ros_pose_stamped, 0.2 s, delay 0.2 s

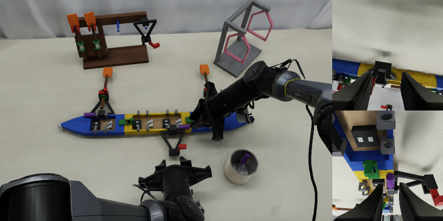R 342 -91 71, -1 57 -82, -100 -2 0, 20. L 225 -28 60, 72 0 -70, -11 99 -11, 39. Camera -12 7 713, 52 -2 -85, -2 -100 2
right_pose: {position: {x: 0.3425, y: -0.0915, z: 0.0712}, orientation: {x: -0.681, y: 0.669, z: 0.212, w: 0.209}}
right_gripper: {position: 0.0198}
left_pose: {position: {x: 0.2253, y: -0.0277, z: 0.0599}, orientation: {x: -0.073, y: 0.918, z: -0.030, w: 0.388}}
left_gripper: {position: 0.0385}

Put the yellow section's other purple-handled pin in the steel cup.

right_pose: {position: {x: 0.3428, y: -0.0896, z: 0.0731}, orientation: {x: -0.680, y: 0.668, z: 0.217, w: 0.210}}
right_gripper: {position: 0.0189}
left_pose: {position: {x: 0.2394, y: -0.0335, z: 0.0604}, orientation: {x: -0.013, y: 0.914, z: 0.000, w: 0.407}}
left_gripper: {position: 0.0400}
